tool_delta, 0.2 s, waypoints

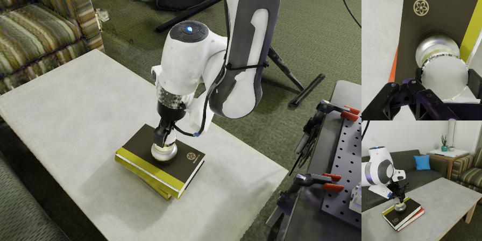R -43 580 459, -17 98 6, -39 -1 -92, 64. Camera 771, 0 75 67, 100 0 0

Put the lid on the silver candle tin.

R498498505500500500460
